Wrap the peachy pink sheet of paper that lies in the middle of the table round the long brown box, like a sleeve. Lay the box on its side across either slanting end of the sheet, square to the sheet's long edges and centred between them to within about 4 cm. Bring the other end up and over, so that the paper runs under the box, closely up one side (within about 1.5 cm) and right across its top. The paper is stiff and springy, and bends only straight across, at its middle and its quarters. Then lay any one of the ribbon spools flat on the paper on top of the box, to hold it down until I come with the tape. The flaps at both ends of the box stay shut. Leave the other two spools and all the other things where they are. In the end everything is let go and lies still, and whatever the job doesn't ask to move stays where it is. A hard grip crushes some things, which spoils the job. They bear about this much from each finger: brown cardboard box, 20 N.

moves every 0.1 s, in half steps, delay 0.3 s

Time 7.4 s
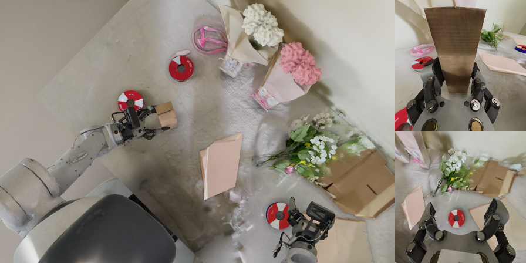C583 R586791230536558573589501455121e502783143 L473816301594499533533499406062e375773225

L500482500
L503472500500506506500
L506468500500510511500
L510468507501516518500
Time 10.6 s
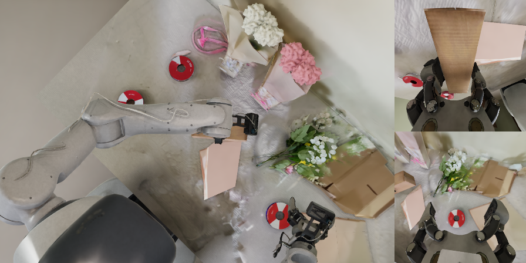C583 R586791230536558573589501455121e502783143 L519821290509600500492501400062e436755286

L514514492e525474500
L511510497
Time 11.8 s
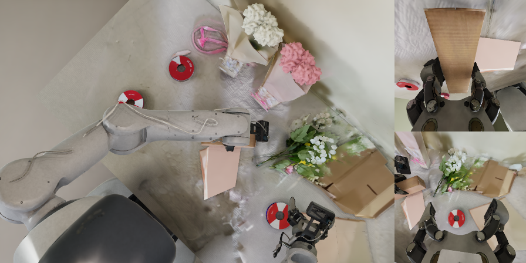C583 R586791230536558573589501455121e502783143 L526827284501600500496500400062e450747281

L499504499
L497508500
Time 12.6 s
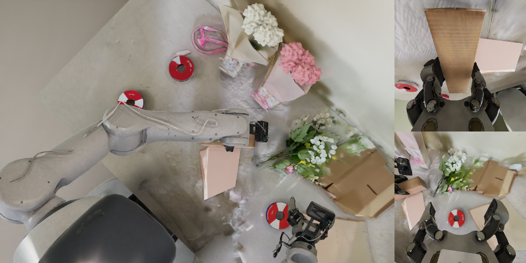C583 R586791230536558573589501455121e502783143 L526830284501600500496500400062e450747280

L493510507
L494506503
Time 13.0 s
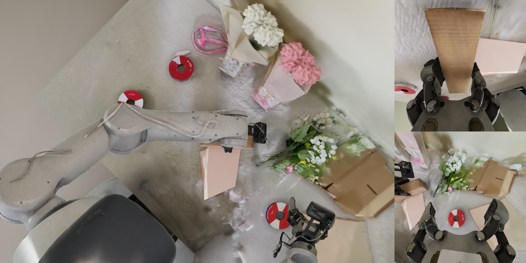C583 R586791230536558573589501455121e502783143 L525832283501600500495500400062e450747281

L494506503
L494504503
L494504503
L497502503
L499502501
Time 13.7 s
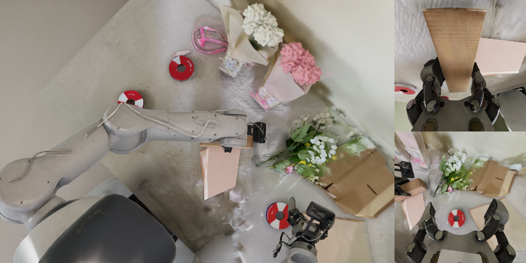C583 R586791230536558573589501455121e502783143 L525833284501600500495500400063e450747281

hold
L500500500500502500518
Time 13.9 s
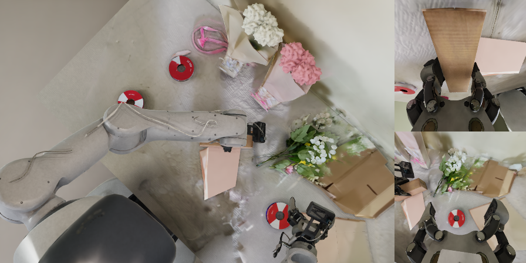C583 R586791230536558573589501455121e502783143 L525833284501600500496500400063e449747281

L500500500500502500518
L501498499500500500513
hold
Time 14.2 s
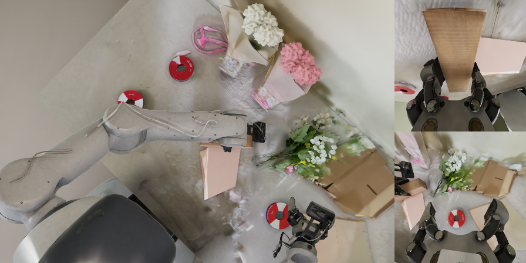C583 R586791230536558573589501455121e502783143 L524833284501600500495500400066e449747281

hold
hold
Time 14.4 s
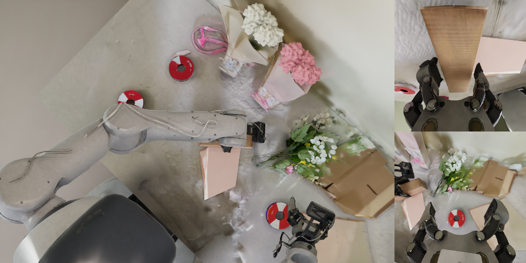C583 R586791230536558573589501455121e502783143 L524833284501600500495500400078e449747281

hold
L501484499
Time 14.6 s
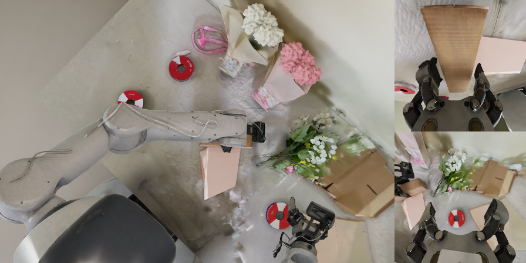C583 R586791230536558573589501455121e502783143 L524833284501600500495500400079e449747281

L501470499
L499450487499498496500
L496438473499496496500
L497458477
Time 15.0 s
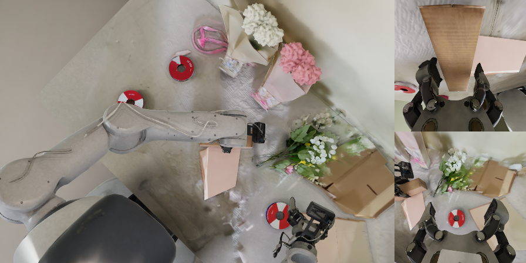C583 R586791230536558573589501455121e502783143 L524831283500600500495500400079e449747282

R497510497 L493472465497498494495e486482528
R493518493497498500500 L484476449497494491495e477484534
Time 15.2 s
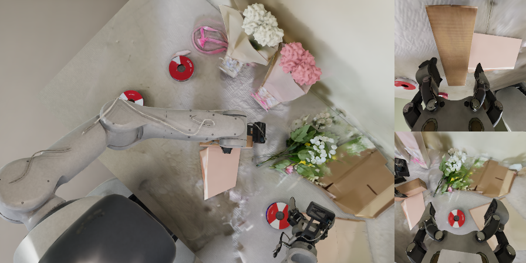C583 R586791230536558573589501455121e502783143 L524826282501600500497500400079e447746284

R492524491 L484474449501496493492
R487538487494496503500 L482484442499494493490
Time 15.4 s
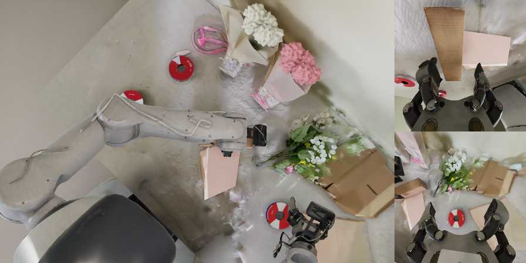C583 R586791230536557573589501455121e502783143 L523822278503600499498499400079e445745287

R480554480491494503500 L480494433496492490490
R480560477491494503500 L477500430496492490490e480502514
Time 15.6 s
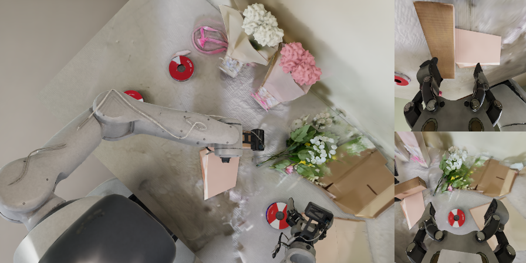C583 R586793229536558573590501456121e501783142 L522819272506600499501499400074e443744290

R478562477490492504500 L478510432494490489490e483502511
R475568474487490504500 L480516436496490487490
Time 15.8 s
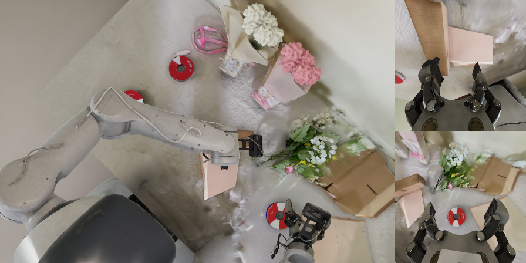C583 R584796228534560573590500457121e500783141 L521818267509600499504498400068e441745291

R476566476487490504500 L478520438496488490490
R476566476484488504500 L477526433493486487490
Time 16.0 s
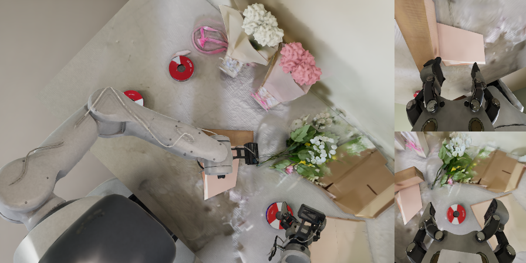C583 R582802226532562572591500460121e498782138 L519818260513599497508496400062e439746292

R476564476482486504500 L480532436493484484490
R480550480486490503500 L479530450494488489490
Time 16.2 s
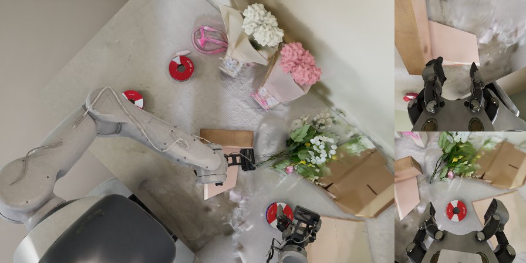C583 R580808224528565570593499463121e497782136 L517820254518598497513494401055e437748292

R483542483487490504500 L482526459494488489490
R485538487486488505500 L486524466495484486490
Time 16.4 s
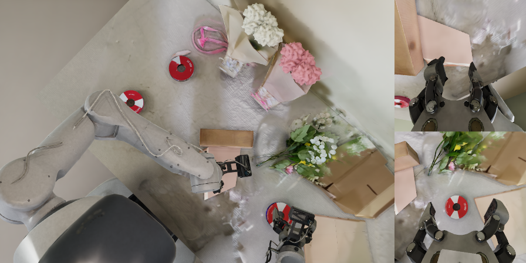C583 R577816221523570567595498469121e497781134 L516823246526597496520491402047e433752290

R489534489486488503500 L485524467493486487490
R492524491487488501500e530490485 L488520473494488489490e457546467
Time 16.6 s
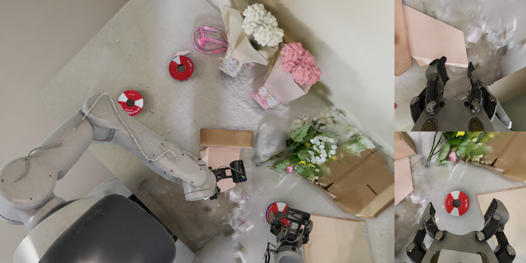C583 R575820219520574565596498472121e498780133 L515825243530595496523489403040e430757288

R492522491487488504500e533488482 L492518480496488490492e458544466
R496518493489490503500 L489516480493488493500
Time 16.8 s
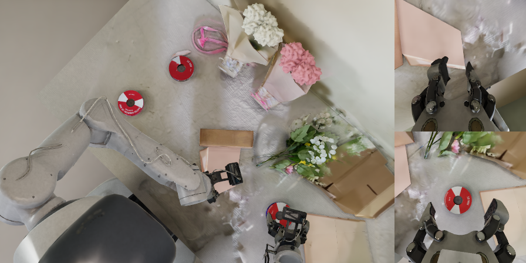C583 R574824218517577562597498476121e500780132 L513827239535593496528485405034e426761286

R497514494490492501500 L492512486494490494500
R499506499494496500500 L494506491497496497500
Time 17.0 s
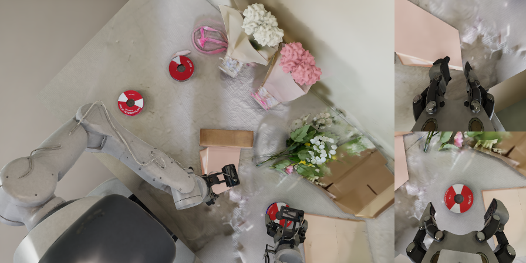C583 R573826217514579559598499479121e502779131 L513828238539592497530484406029e423764284

R499506499494494500500 L496506493497496494500e472524474
R496510496491492503500e528488489 L497508494497492491500e462530464
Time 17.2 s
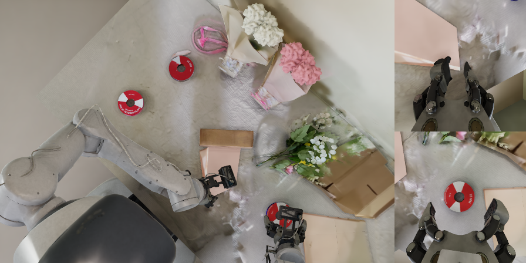C583 R572828217511582557598499482121e504778130 L513830236541591496533481408027e421766281

R496512496489490503500e537486489 L489514486493488493500
R500510494489490503500 L493510487496490493500
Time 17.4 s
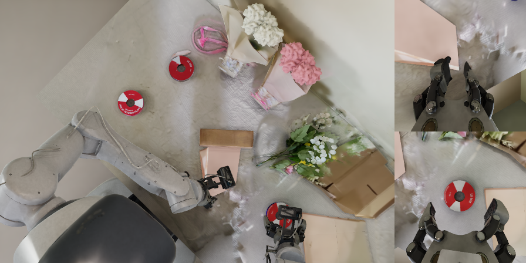C583 R572828216510583555599498484121e506778130 L513830236543590496534480408027e419768279

R501504499496496501500 L494506494499494496500
L497502497e489508489
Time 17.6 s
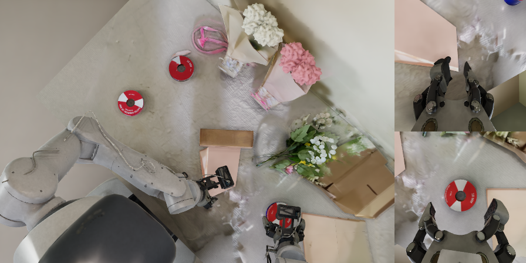C583 R571830216508585553599499487121e508777130 L512831235546589497536478409027e415771276

hold
L497502497
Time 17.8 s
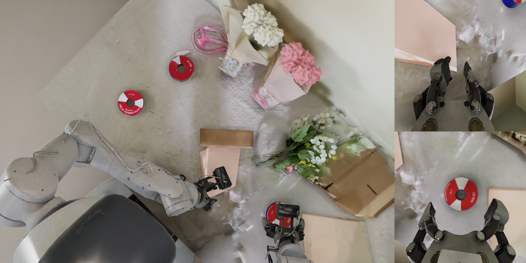C583 R571830216505586550599500490121e510776129 L512832234548588497538476411027e413773274

L499500496
hold
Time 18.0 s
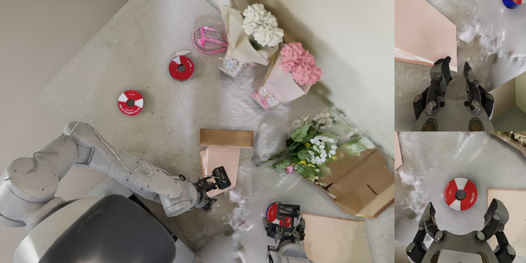C583 R572830216506586550599500490121e511776129 L512832234548587498539476411027e412773273

hold
hold
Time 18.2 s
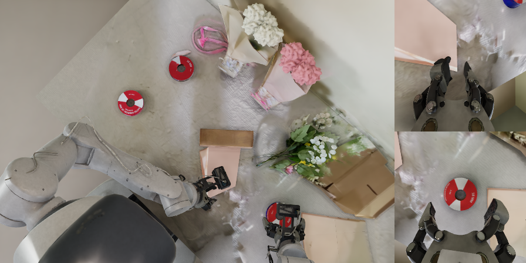C583 R572830216506586550599500490121e511776129 L512832234548587498539476411027e412773273

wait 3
R499504501 L500506500
R499510504 L500512500
R499520507 L500524500
R500524508e510498502 L500528500e489516469
R499516507e514494497 L499522499e488516467
